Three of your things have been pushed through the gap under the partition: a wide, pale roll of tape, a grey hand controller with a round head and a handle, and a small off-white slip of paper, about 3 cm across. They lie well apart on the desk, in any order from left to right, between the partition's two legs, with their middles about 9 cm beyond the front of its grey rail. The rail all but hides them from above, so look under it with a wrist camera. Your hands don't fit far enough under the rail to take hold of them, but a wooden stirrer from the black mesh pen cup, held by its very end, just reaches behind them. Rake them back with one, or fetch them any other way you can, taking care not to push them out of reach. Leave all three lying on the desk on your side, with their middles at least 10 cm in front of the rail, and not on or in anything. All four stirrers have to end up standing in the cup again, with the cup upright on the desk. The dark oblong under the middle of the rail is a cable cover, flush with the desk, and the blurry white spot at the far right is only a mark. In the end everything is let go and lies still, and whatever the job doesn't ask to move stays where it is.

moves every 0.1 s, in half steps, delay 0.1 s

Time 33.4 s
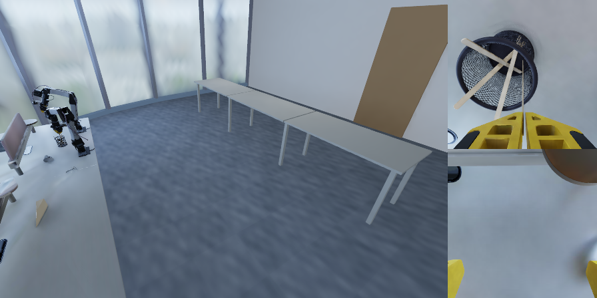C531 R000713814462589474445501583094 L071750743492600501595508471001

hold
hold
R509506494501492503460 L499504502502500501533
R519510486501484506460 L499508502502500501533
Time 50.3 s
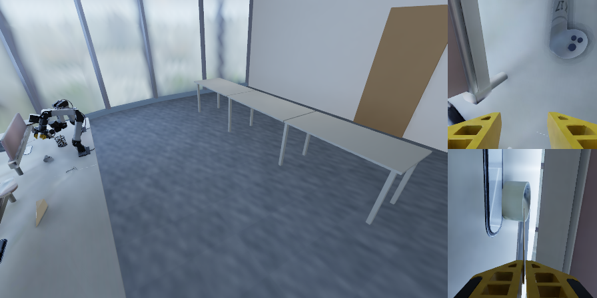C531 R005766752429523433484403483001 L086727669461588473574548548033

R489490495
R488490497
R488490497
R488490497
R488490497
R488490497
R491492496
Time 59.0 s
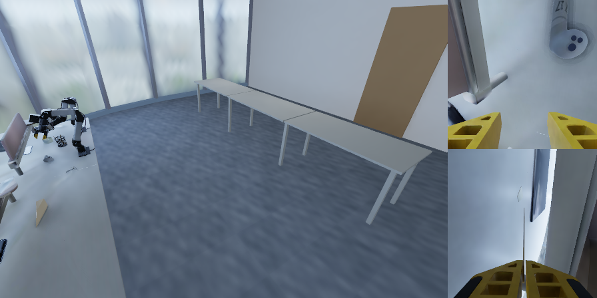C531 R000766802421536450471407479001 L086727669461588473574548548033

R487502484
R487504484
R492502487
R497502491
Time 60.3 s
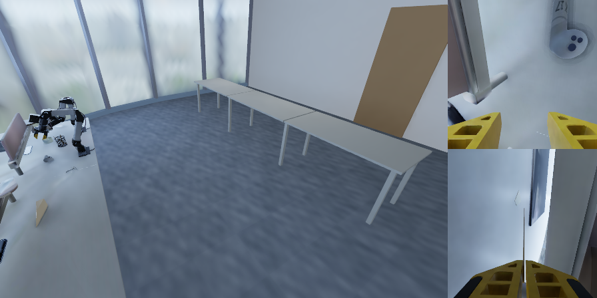C531 R000766800422536449471407479001 L086727669461588473574548548033

R502500497
R502500497
R502500497
R502502497
R502502497
hold
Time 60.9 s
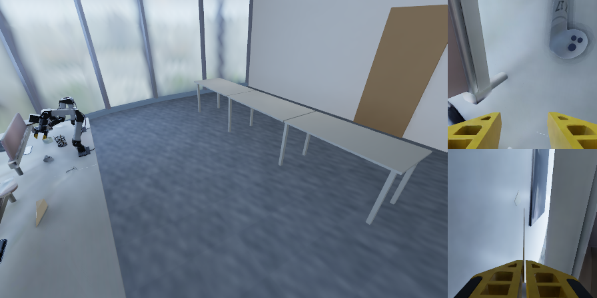C531 R000766800422536449471407479001 L086727669461588473574548548033

hold
R480508491496492502500
R459516486494484505500
R447528481492476504500
R446530483494474505500
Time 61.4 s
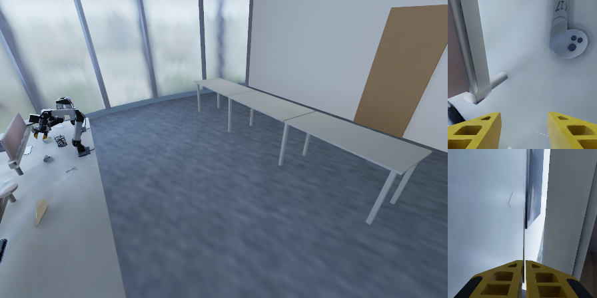C531 R000767798422532447474405482001 L086727669461588473574548548033

R450528478494470508500
R451528476494470508500
R461530479499472502500
R470534480503476495500
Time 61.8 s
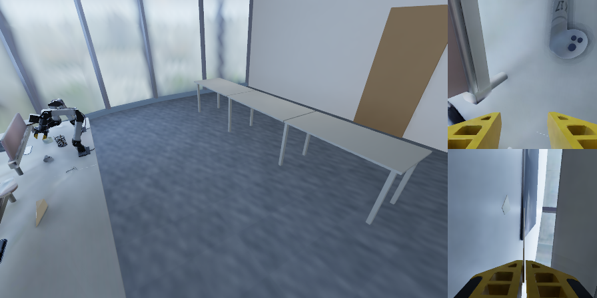C531 R000772795427526437479404484001 L086727669461588473574548548033

R478522475511482491500
R482514473518488488500
R502516489516492491500
R523522506513496492500
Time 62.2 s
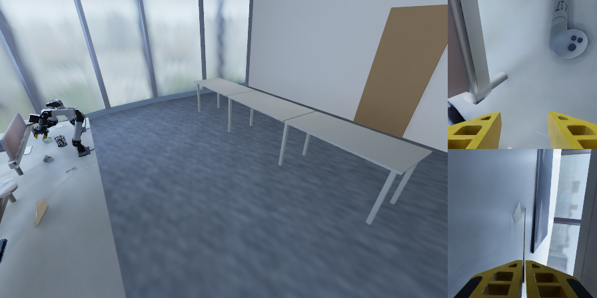C531 R000776792433534434474406478001 L086727669461588473574548548033

R545528523508496491500
R560530536508496488500
R567530541506496487500
R565528544506496487500
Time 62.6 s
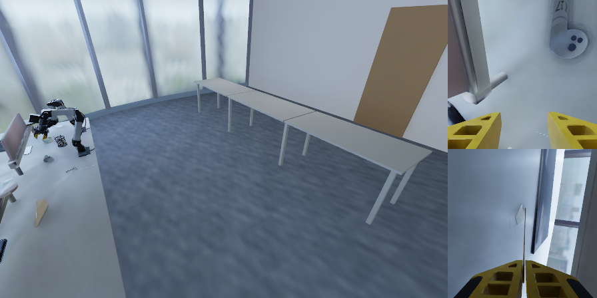C531 R000775793434536434474407475001 L086727669461588473574548548033

R565528547507496486500
R565526547507496486500
R565522547507498486500
R566520545510498485500
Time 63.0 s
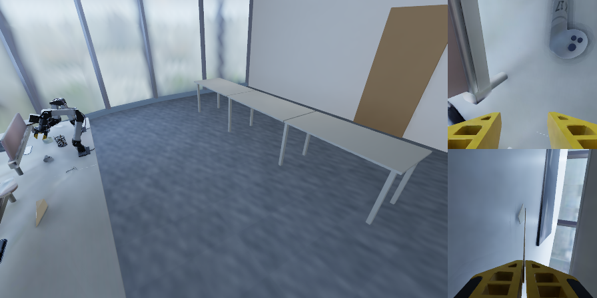C531 R000775799435538434472408474001 L086727669461588473574548548033

R565520547511498483500
R565520547513498485500
R563520545514498483500
R560522543514498483500
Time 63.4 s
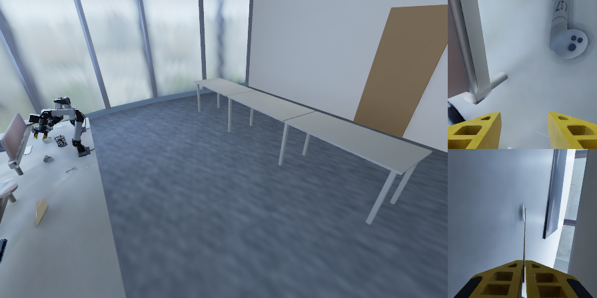C531 R000773806437544436467410470001 L086727669461588473574548548033

R555526537513498487500
R542530526510498490500
R535532516507498490500
R514516512506500495500
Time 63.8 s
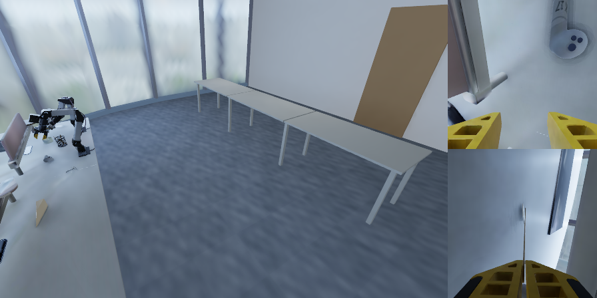C531 R000771809439548437466412466001 L086727669461588473574548548033

R498500511503500499500
R496500509
R500504510
R502504508
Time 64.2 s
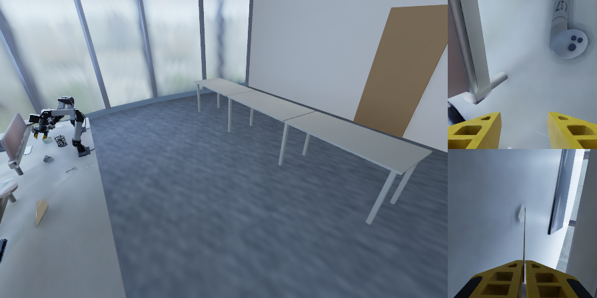C531 R000771810439549438466413466001 L086727669461588473574548548033

R502504508
R502504508
R502504508
R502506508
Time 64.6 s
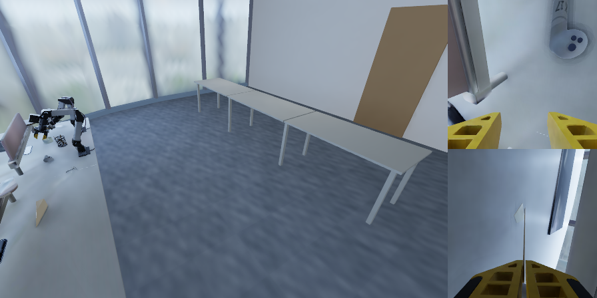C531 R000771810439549438465413466001 L086727669461588473574548548033

R502506508
R503506507
R504506505
R502506504
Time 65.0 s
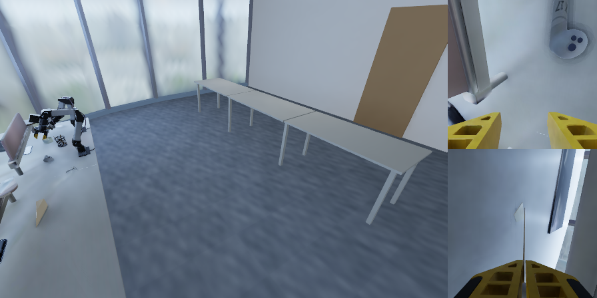C531 R000771810439549438466413465001 L086727669461588473574548548033

R505506503
R504506505
R504506505
R505506503
R503506502
R503506502
R503506502
R505506503
R505506503
R505506503
R503506502
R503506502
R503506502
R503506502
R529522507509504497500
R553536512515506496500
R559536520518510495500
R552532530516512491500
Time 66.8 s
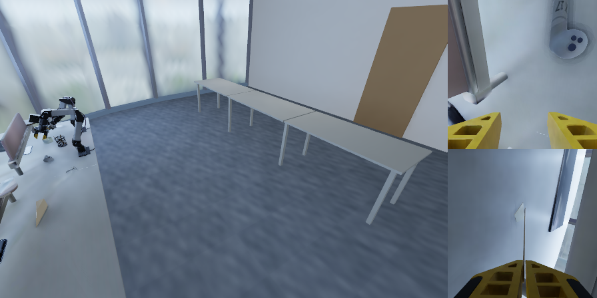C531 R000771812437549440467413464001 L086727669461588473574548548033

R548526533512514486500
R550526536510516482500
R537504537510518482500
R523480537508520484500
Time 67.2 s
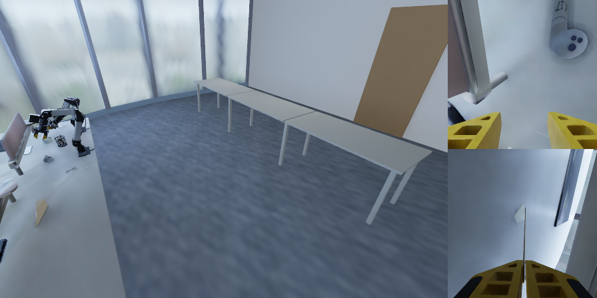C531 R000770815436554445462416462001 L086727669461588473574548548033

R528476526511524483500
R535478516513530485500
R539480510513536485500
R540482508513542485500
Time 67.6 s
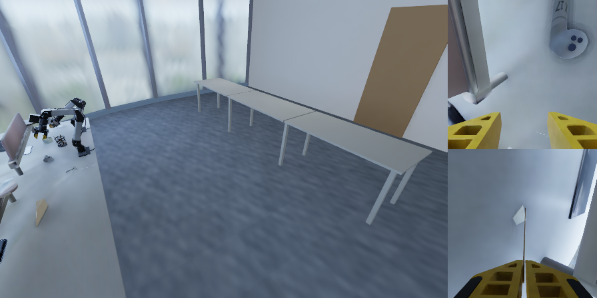C531 R000766818438564454449423461001 L086727669461588473574548548033

R534484511510544485500
R529486515509544487500
R520478513504540493500
R518474512502536497500
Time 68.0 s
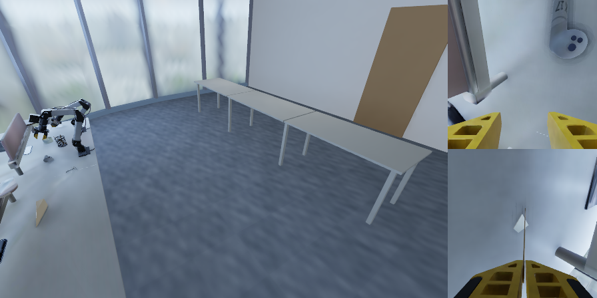C531 R000763817439572468437431464001 L086727669461588473574548548033

R509450511495528511500
R502426511487520523500
R498408506483512532500
R498398499481506535500
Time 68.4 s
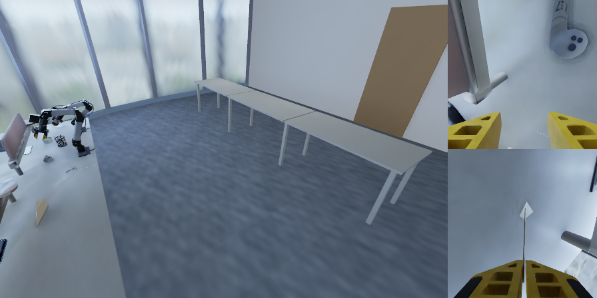C531 R000758820434571475435429472001 L086727669461588473574548548033

R498426496486504524500
R497458493491502513500
R497478493496502507500
R497482493494500505500
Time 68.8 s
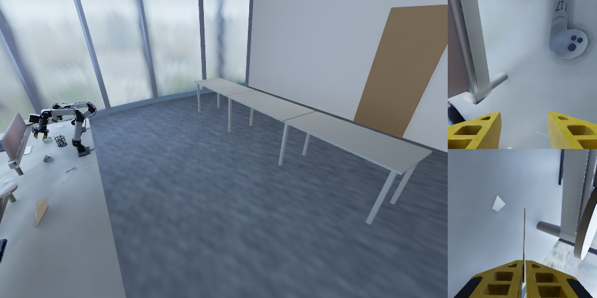C531 R000749820426561473443421477001 L086727669461588473574548548033

R497482493494500505500
R497482493494500505500
R497482493494500505500
R497482493494500505500
R498482492494500505500
R498482492494500505500
R497482493494500505500
R497482493494500505500
R497482493494500505500
R497482493494500505500
R497482493494500505500
R497482493494500505500
R497482493495500504500
R497484493
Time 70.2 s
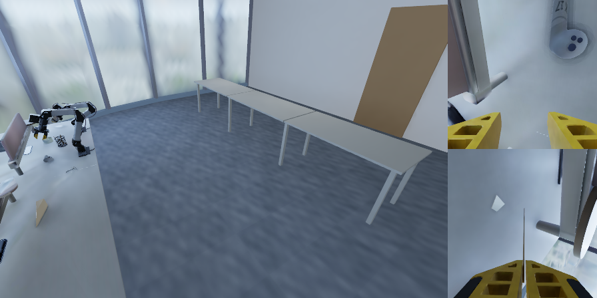C531 R000749820425561473443421478001 L086727669461588473574548548033

R499490494
R498496496
R499498497
R499498497
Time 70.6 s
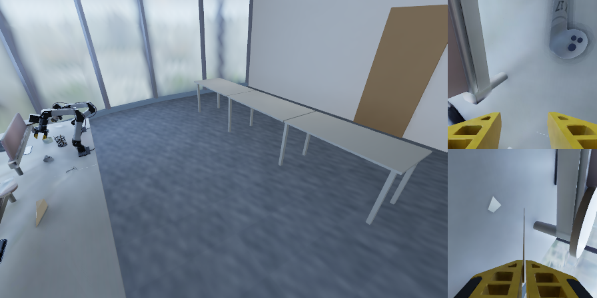C531 R000747820425560473444420479001 L086727669461588473574548548033

R499498497
R499498497
R499498497
R520488477505486496500
R541480458511476491500
R539478457511476491500
R540476459513478492500
R544478460515478488500
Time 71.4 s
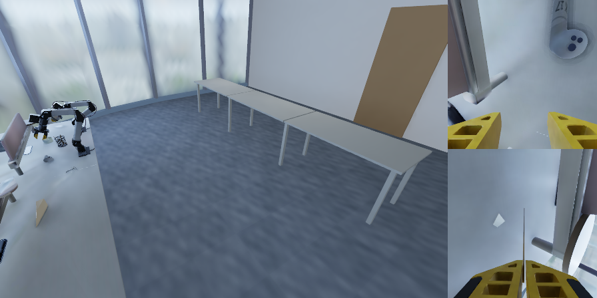C531 R004744813432565465444424467001 L086727669461588473574548548033

R539478464513482492500
R537476463511482491500
R543476462514480490500
R538478465511484491500
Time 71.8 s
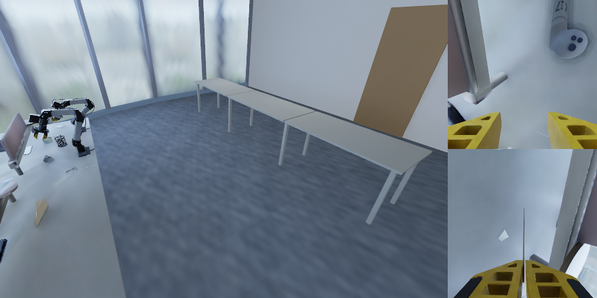C531 R013740806443571460446430452001 L086727669461588473574548548033

R540476462511482491500
R545476458514480490500
R540478459511482491500
R534484465510484490500
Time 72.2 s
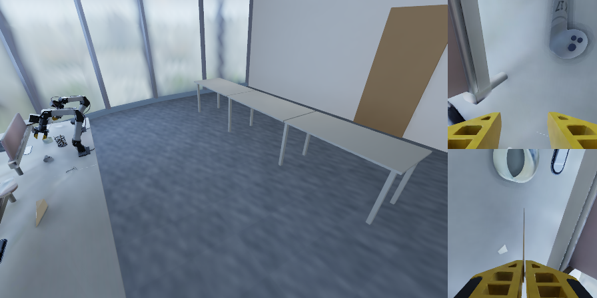C531 R021735798453577457451437440001 L086727669461588473574548548033

R535488470510486490500
R540488466510482490500
R544488464509480487500
R551484460510476485500
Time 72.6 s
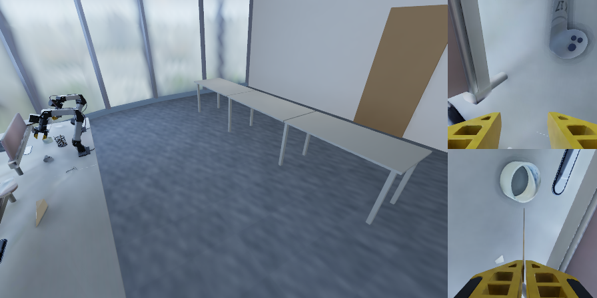C531 R027731793461582457454443432001 L086727669461588473574548548033

R561478452513472485500
R556482456513474485500
R558484454513474485500
R560484454514470483500
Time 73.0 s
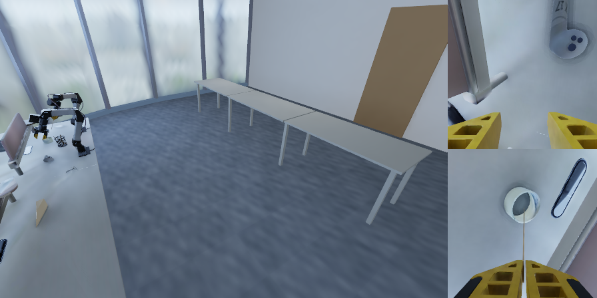C531 R035727785472587459462451422001 L086727669461588473574548548033

R557482459511474483500
R561486457512472486500
R566492453513470487500
R558496457512474489500
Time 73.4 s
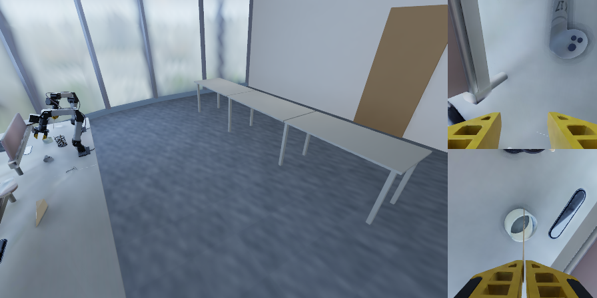C531 R042724779481590461468457416001 L086727669461588473574548548033

R557500459511476491500
R556502461512476493500
R553504461511478495500
R536508476509484497500
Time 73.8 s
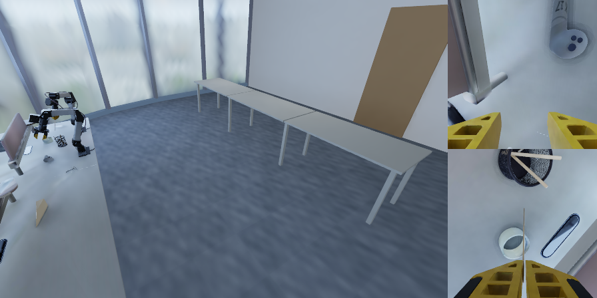C531 R052722770490592463478462410001 L086727669461588473574548548033

R530508481507486497500
R527506482507488497500
R528508480507486497500
R526510484508488498500
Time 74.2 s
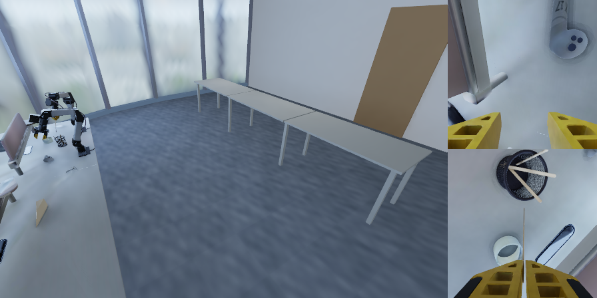C531 R056721765492593464482463409001 L086727669461588473574548548033

R523510487508488498500
R522508489507490500500
R521510490507490500500
R518510491507490500500
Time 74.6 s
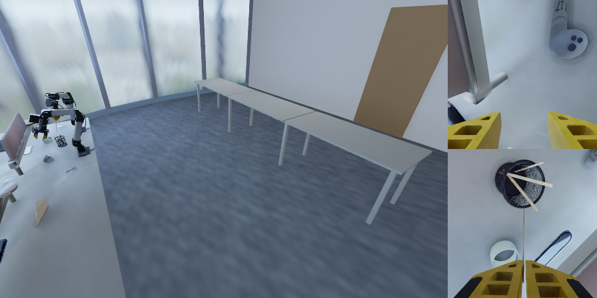C531 R059721763493593465485464408001 L086727669461588473574548548033

R516510491507492500500
R511512495506492499500
R508512498506494499500
R507512500506494499500
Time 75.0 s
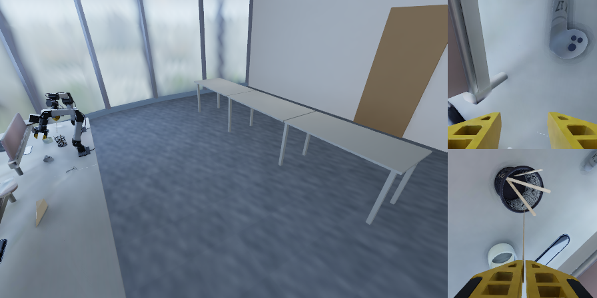C531 R061721761494594465487465407001 L086727669461588473574548548033

R507512500506494499500
R506512499506494499500
R507512500506494499500
R507512500506494499500
R507512500506494499500
R506510499506494499500
R506512499506494499500
R504510501506494499500
R506508502504496498500
R506508502504496498500
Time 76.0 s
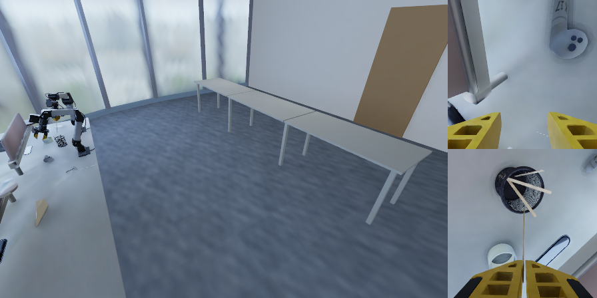C531 R061722761494594466488465407001 L086727669461588473574548548033

R504508501
R504508501
R504508501
R503508502
R503508502
R503508502
R502508501
R502508501
R502506501
R502508501
R502508501
R502506501
R498536496513498499500
R493566493522500500500
